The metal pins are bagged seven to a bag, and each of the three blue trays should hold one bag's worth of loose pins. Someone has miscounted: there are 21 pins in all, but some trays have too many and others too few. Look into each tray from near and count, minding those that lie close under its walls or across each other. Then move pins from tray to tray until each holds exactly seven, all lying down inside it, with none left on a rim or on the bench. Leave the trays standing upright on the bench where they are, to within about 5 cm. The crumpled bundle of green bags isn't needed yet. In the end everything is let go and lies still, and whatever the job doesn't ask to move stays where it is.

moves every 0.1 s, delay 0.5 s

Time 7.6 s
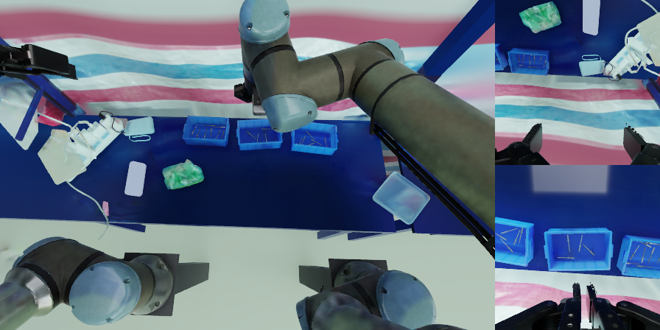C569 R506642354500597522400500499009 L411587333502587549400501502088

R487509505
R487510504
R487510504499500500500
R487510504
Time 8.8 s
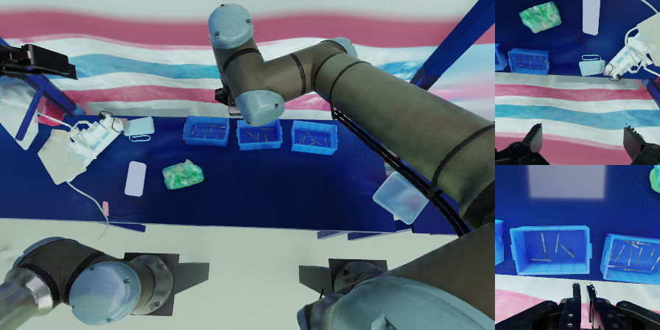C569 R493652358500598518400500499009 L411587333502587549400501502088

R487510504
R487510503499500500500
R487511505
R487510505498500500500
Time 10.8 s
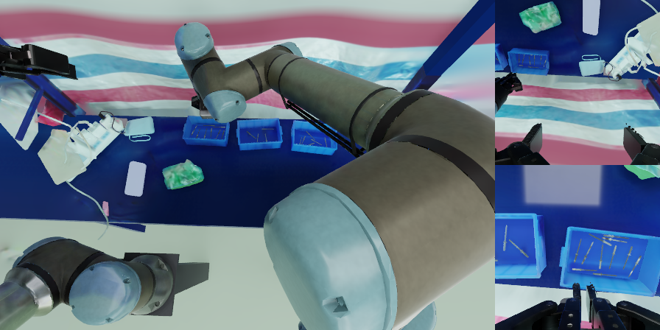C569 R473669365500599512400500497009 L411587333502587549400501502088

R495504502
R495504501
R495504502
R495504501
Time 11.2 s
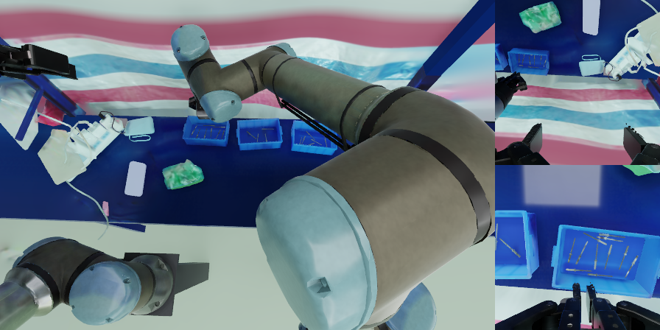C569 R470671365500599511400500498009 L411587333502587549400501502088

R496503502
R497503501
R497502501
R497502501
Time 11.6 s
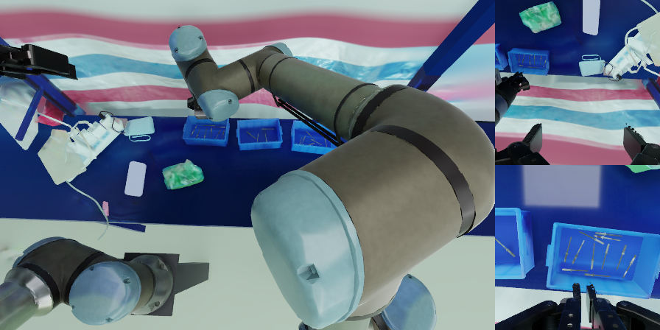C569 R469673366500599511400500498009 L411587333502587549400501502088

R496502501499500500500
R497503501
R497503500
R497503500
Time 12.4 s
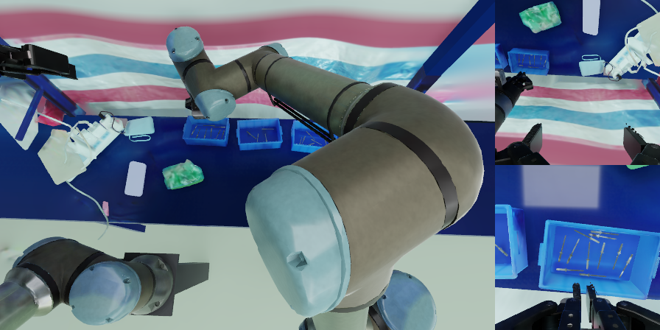C569 R467675367500600510400500498009 L411587333502587549400501502088

R497502501
R497502501
R498502501
hold
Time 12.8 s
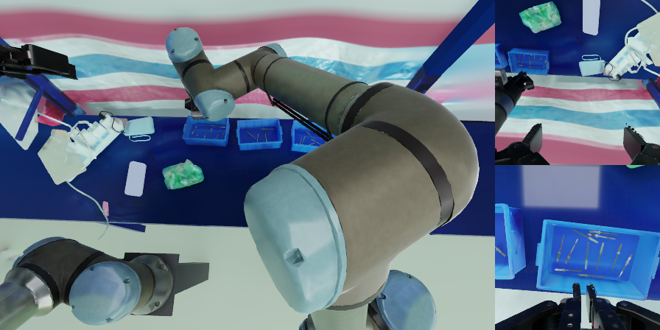C569 R466675367500600510400500498009 L411587333502587549400501502088

hold
hold
R499503496498501500500
R499507492497502500500
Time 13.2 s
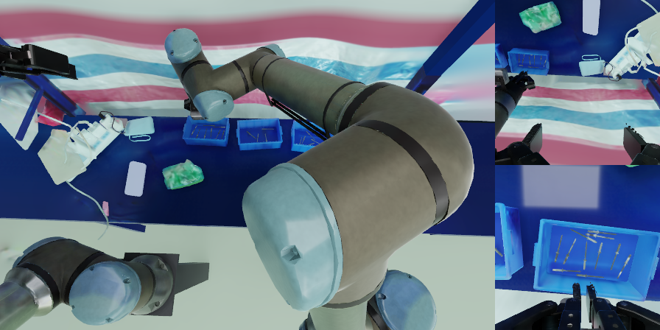C569 R465676367500600510400500498009 L411587333502587549400501502088

R498510489496502500500
R499510490497502500500
R499508493
R500508493498502500500
R499508493
R500508493498501500500
R500508494498501500500
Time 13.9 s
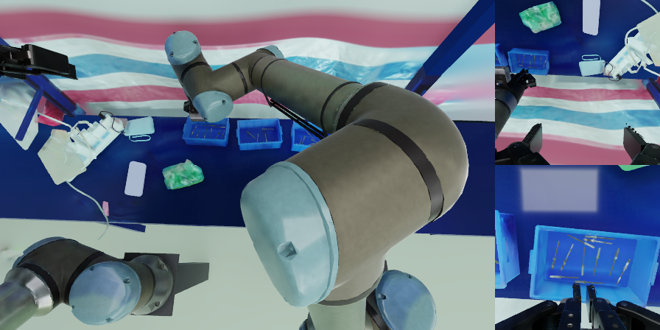C569 R465678365500600507400500499009 L411587333502587549400501502088

R500508495
R500508495498501499500
R500507496
R500506496498501500500
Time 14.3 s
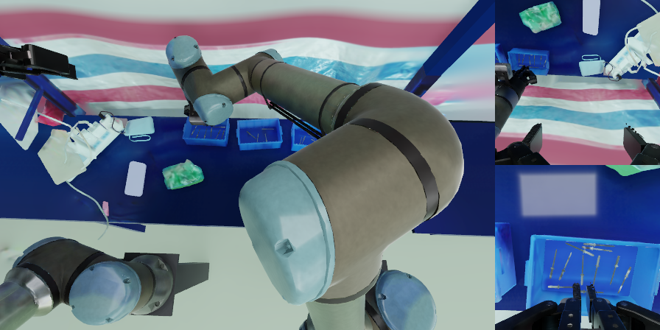C569 R464680363500600505400500502009 L411587333502587549400501502088

R500505498
R500506497
R501506498
R501505498
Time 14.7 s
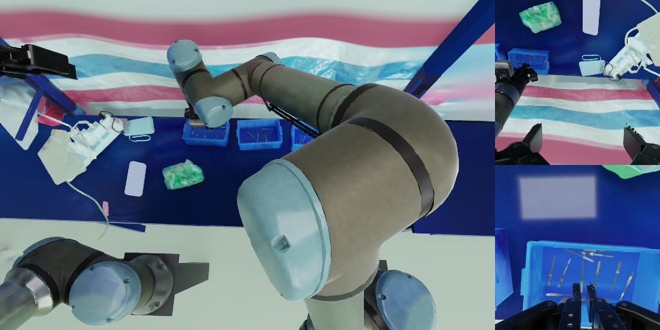C569 R464683361500600503400500502009 L411587333502587549400501502088

R501505498
R500504498
R500504498
R500504499499501499500
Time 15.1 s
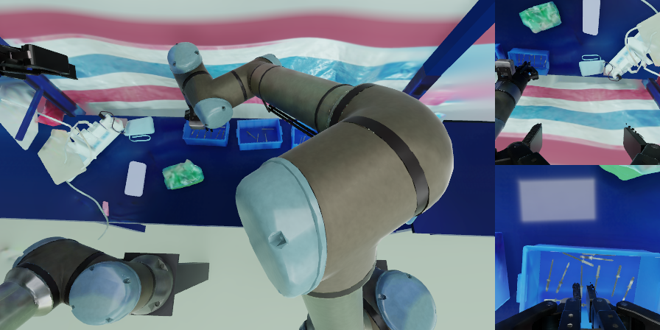C569 R464685360500600502400500503009 L411587333502587549400501502088

R500504499
R500503499
R500503499
R500503499
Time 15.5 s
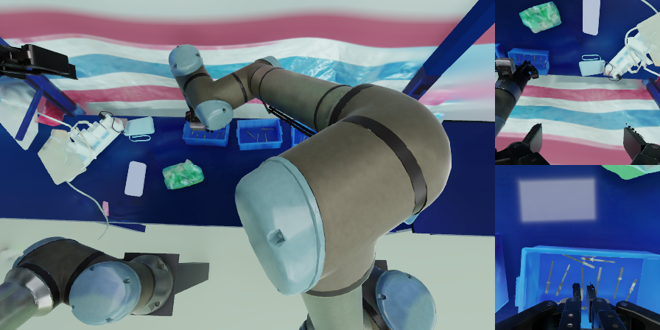C569 R464686360500600502400500503009 L411587333502587549400501502088

R500504499
R501504498
R501504498
R501504498
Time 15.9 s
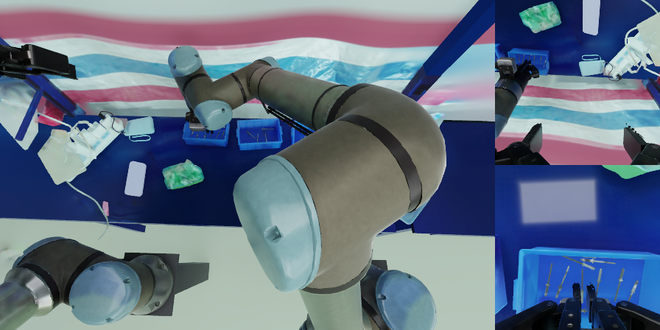C569 R464687360500600501400500504009 L411587333502587549400501502088

R500503499
R500502499
hold
hold
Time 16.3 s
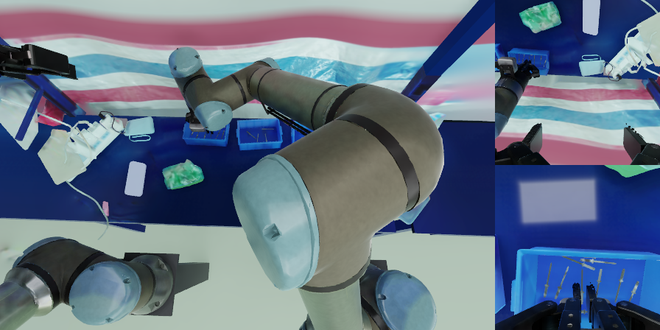C569 R464688360500600501400500504009 L411587333502587549400501502088

hold
R500502499
R500504499
R500505499
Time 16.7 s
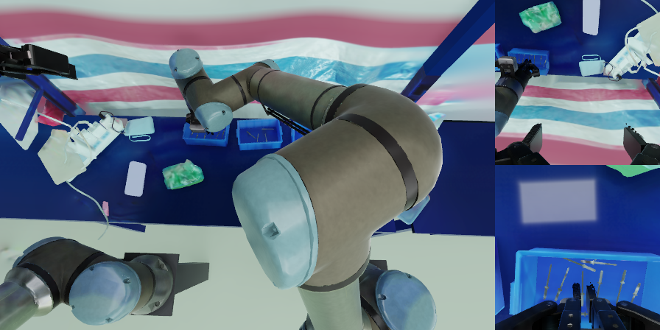C569 R464689360500600501400500504009 L411587333502587549400501502088

R500505500
R500504500
R501503500
R501502500
R501503499
R500502500
hold
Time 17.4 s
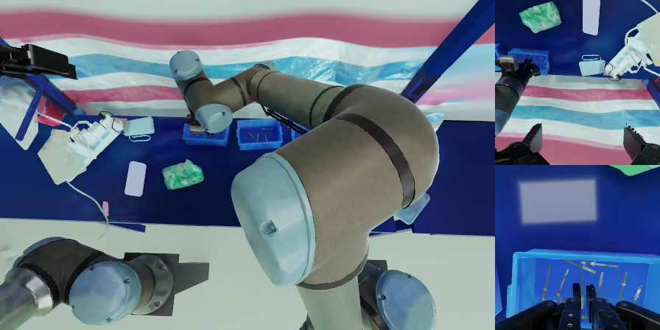C569 R464690360500600501400500504009 L411587333502587549400501502088

R500501500500500500491
R500500500500500500491
R500500500500500500492
hold
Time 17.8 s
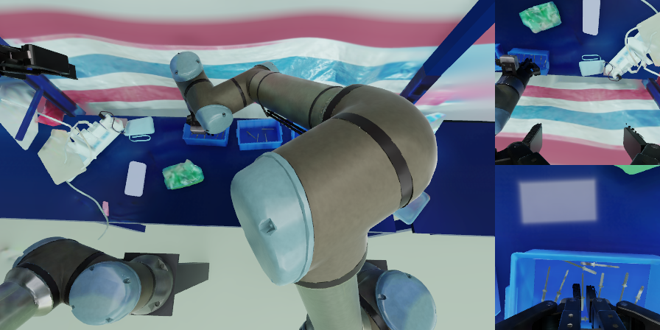C569 R464691359500600501400500504009 L411587333502587549400501502088

hold
hold
hold
hold
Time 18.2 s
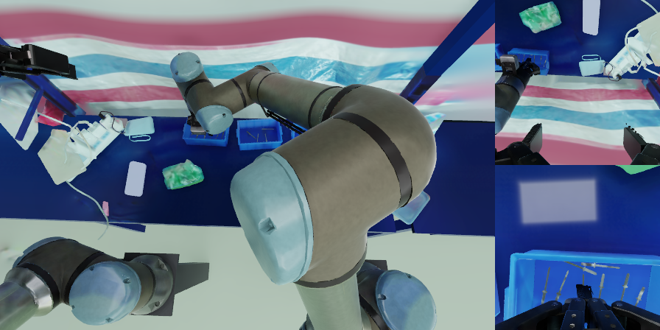C569 R464691359500600501400500504002 L411587333502587549400501502088

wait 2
R500499500
R500497500
R500493501
R500489501
R500485501
R500484501
R500484501
R499484502
R500483501
R499483501
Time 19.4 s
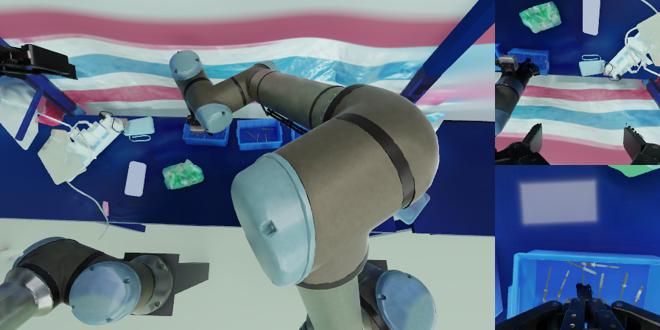C569 R464689359501600500400501504002 L411587333502587549400501502088

R500483501
R499484502
R500483501
R500484501
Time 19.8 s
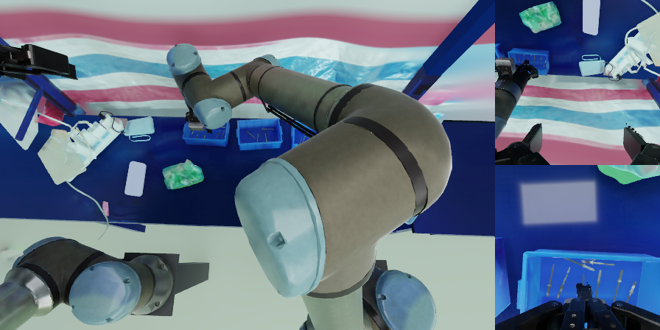C569 R464685359501600500400501504002 L411587333502587549400501502088

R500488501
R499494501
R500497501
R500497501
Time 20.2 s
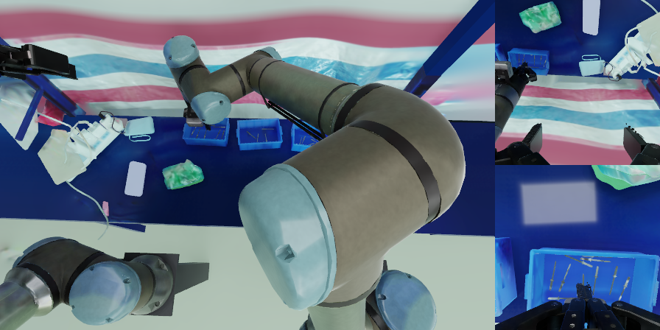C569 R464680359501600500400501504001 L411587333502587549400501502088

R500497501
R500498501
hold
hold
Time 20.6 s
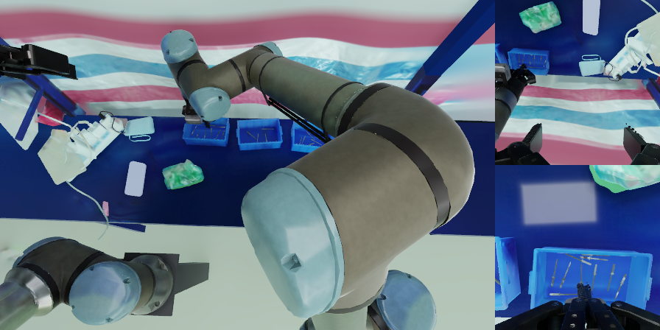C569 R464677359501600500400501504000 L411587333502587549400501502088

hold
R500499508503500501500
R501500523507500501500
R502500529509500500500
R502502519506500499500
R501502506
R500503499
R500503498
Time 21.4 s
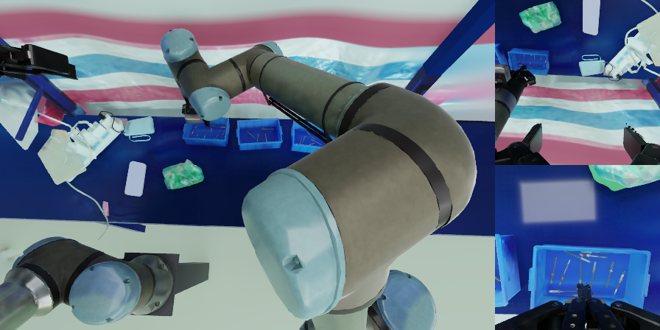C569 R464676361500600503400500504000 L411587333502587549400501502088

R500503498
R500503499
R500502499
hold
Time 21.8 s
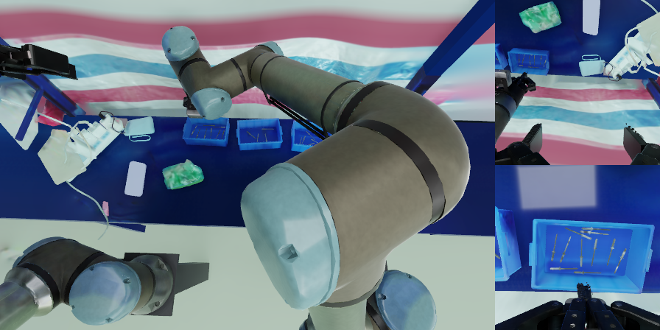C569 R464675368500599510400500504000 L411587333502587549400501502088

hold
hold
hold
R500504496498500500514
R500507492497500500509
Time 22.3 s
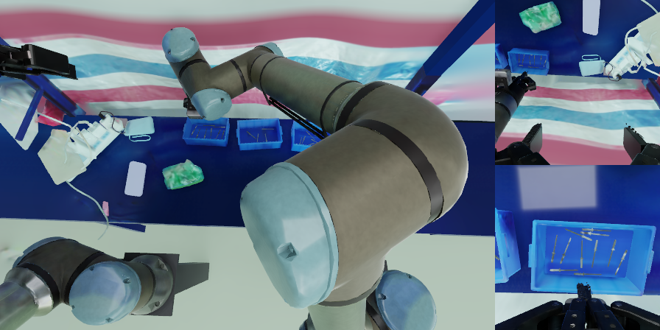C569 R464676367500600510400500504000 L411587333502587549400501502088

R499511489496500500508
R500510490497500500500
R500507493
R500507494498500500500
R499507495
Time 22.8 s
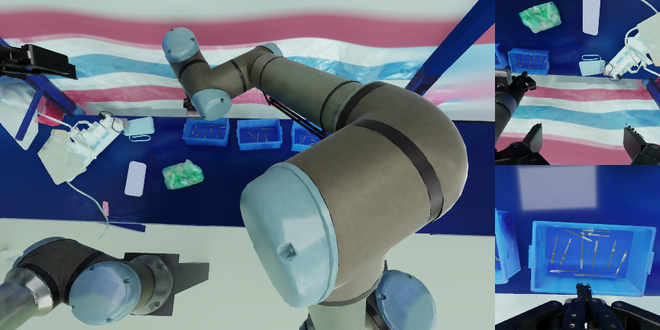C569 R464676367500600509400500504008 L411587333502587549400501502088

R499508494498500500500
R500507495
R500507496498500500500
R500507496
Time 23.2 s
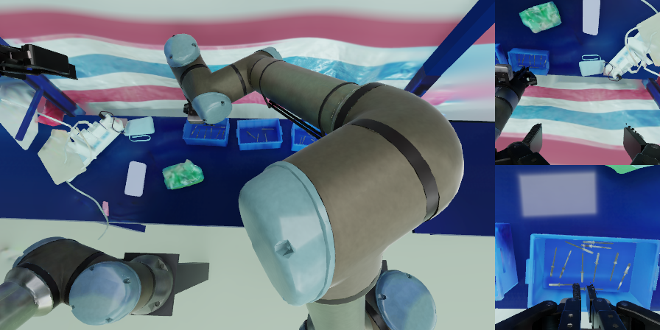C569 R464680363500600505400500504009 L411587333502587549400501502088

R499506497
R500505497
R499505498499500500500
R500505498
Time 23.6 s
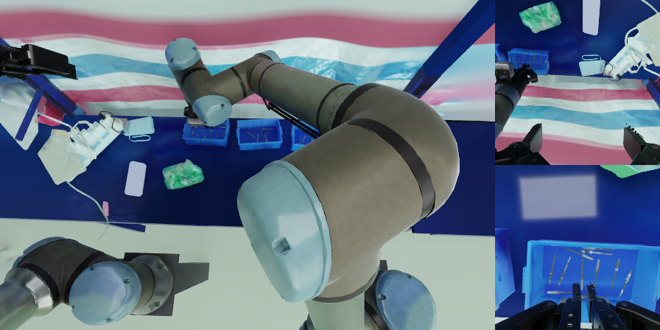C569 R464682362500600503400500504009 L411587333502587549400501502088

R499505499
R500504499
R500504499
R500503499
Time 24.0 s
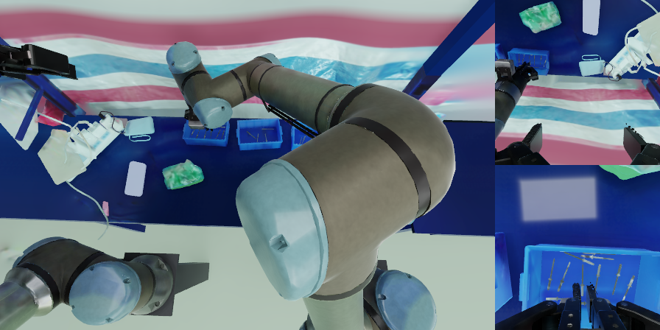C569 R464684360501600502400500504009 L411587333502587549400501502088

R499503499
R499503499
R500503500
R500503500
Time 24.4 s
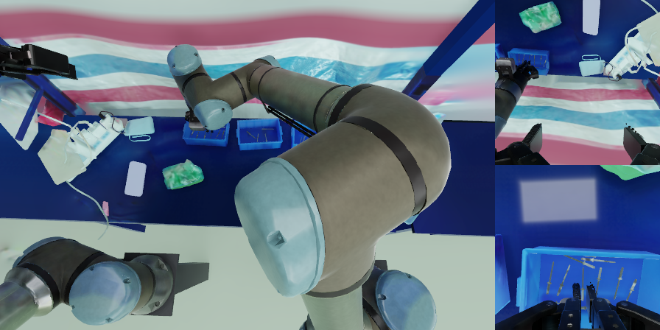C569 R464686360501600501400501504009 L411587333502587549400501502088

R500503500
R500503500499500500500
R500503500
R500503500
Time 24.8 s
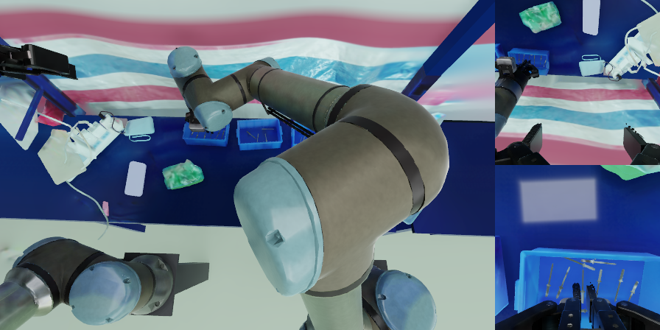C569 R464687360501600501400501504009 L411587333502587549400501502088

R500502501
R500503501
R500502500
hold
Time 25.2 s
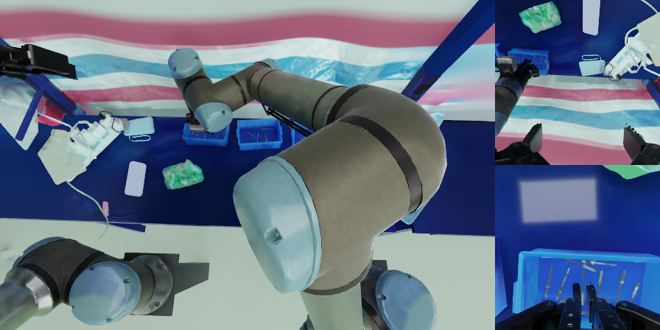C569 R464688359501600501400501504009 L411587333502587549400501502088

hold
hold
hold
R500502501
